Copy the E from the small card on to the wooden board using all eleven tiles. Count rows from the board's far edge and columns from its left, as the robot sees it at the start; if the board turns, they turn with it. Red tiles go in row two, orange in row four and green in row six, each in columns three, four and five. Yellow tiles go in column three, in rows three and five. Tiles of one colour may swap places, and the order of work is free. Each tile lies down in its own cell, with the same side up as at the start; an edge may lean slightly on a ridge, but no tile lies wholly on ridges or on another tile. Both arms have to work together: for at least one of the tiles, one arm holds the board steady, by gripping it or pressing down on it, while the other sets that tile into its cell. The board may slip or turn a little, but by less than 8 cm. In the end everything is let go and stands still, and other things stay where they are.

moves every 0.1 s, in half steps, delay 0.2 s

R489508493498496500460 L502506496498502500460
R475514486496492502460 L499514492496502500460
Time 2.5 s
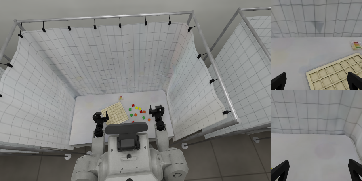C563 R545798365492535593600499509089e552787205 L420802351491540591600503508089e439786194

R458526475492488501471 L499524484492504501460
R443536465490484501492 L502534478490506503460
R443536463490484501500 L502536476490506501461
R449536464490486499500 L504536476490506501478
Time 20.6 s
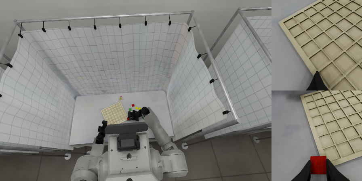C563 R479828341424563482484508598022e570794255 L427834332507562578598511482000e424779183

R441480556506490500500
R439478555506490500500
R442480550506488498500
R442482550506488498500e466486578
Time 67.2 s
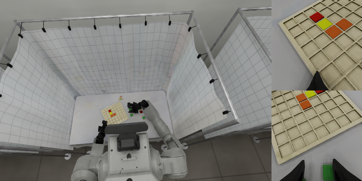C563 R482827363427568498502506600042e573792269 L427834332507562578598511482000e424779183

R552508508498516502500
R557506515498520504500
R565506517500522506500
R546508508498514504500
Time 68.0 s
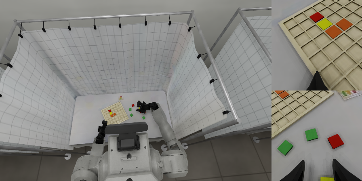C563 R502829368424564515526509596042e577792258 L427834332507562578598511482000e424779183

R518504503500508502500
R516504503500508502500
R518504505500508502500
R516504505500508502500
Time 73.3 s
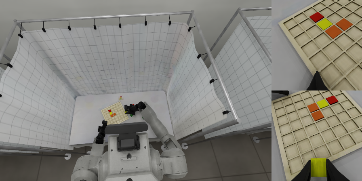C563 R473827357426566492493505600022e569793269 L427834332507562578598511482000e424779183

R454480498504484500500
R452478500506484498500
R444486492506478494500
R435490487506474494500
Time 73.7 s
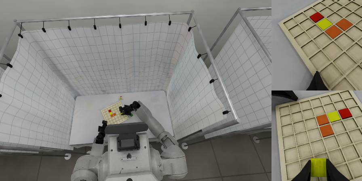C563 R462827353429569483480504598022e564792275 L427834332507562578598511482000e424779183

R434486495508474495500
R438486495510474495500
R456486501508480497500
R472494504506488498500
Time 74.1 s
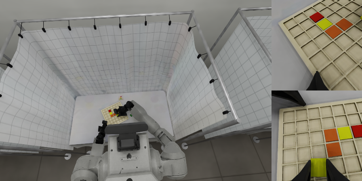C563 R451829349438574474464502593022e558791282 L427834332507562578598511482000e424779183

R480504502504490498500
R490502503504494500500
R490498501
R488498499
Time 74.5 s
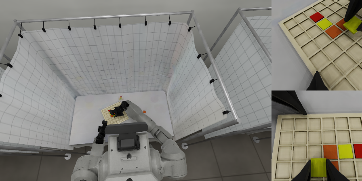C563 R445831348442576471456500590022e553790287 L427834332507562578598511482000e424779183

R486500497
R486500495
R487500493
R490498495
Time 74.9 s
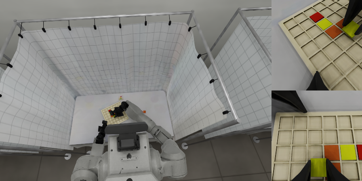C563 R444832347442576471455500589022e553790287 L427834332507562578598511482000e424779183

R490498497
R490498497
R490494499
R494492500
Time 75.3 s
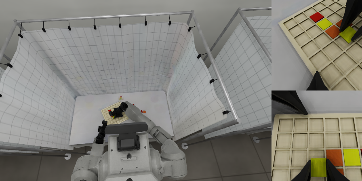C563 R443834346442576471455500589022e552790286 L427834332507562578598511482000e424779183

R496492502
R498492504
R498492504
R498492504
R498492502
R498494502
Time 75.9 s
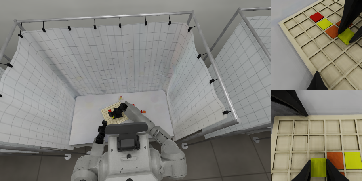C563 R442834345442576471455500589022e551790286 L427834332507562578598511482000e424779183

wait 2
R502502498
R506506494
R505506488
R501502486
R495502486
R491502489
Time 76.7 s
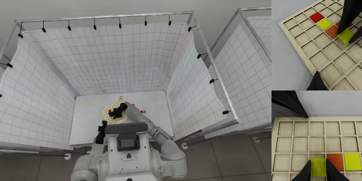C563 R442834345442576471455499589022e552791285 L427834332507562578598511482000e424779183

R491502493
R489502493
R492504495
R496502496
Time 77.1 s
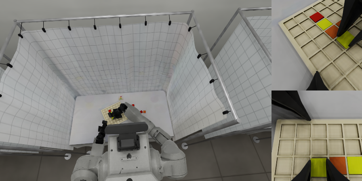C563 R441834343442576471455499589022e552791285 L427834332507562578598511482000e424779183

hold
hold
hold
R504488506
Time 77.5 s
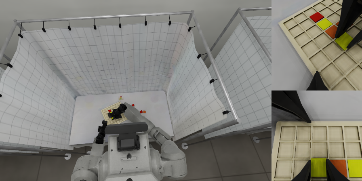C563 R440834343442576471454499589022e551791285 L427834332507562578598511482000e424779183

R505474514
R514480521
R520488526
R524492528
R524494526
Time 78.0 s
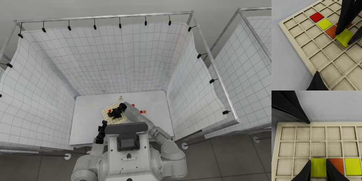C563 R441832344442576471455499589022e551790285 L427834332507562578598511482000e424779183

R506502506
R489510491
R485510487
R491514485
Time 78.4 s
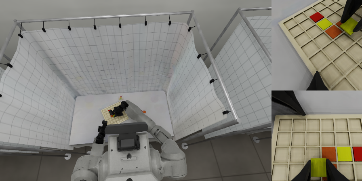C563 R444831348442576472455499589022e553790287 L427834332507562578598511482000e424779183

R491514485
R497512488
R501510490
R501506490
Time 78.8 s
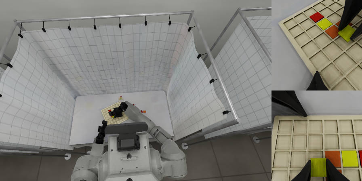C563 R443833346442576471455499589022e552790286 L427834332507562578598511482000e424779183

R501504490
R497502490
R491502489
R489502489
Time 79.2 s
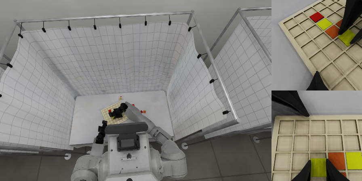C563 R442834345442576471455499589022e552791285 L427834332507562578598511482000e424779183

R489502491
R491502491
R494500494
hold
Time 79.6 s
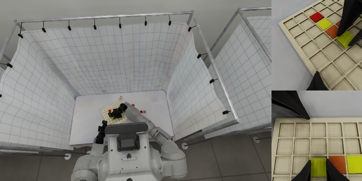C563 R441834344442576471455499589022e551791285 L427834332507562578598511482000e424779183

hold
hold
R500502498498502498514
R502500498498502498510
R500488498500500500506
